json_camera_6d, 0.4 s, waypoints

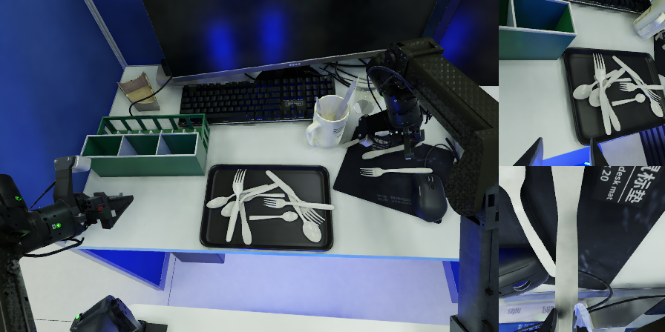R 365 -54 721, 49 50 71, 20 -86 47, 9. L -232 63 586, 56 -23 79, 81 -6 -59, 31. Camera 723, -9 -49 -87
{"right": {"position": [0.365, -0.054, 0.721], "rotation": [-0.847, 0.092, 0.524, 0.196, -0.862, 0.468], "gripper": 0.009}, "left": {"position": [-0.232, 0.063, 0.586], "rotation": [-0.182, -0.972, -0.146, 0.806, -0.062, -0.589], "gripper": 0.031}}

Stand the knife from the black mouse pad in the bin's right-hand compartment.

{"right": {"position": [0.386, -0.041, 0.661], "rotation": [-0.781, 0.158, 0.604, 0.201, -0.852, 0.483], "gripper": 0.000}, "left": {"position": [-0.233, 0.062, 0.586], "rotation": [-0.181, -0.972, -0.148, 0.806, -0.061, -0.588], "gripper": 0.030}}
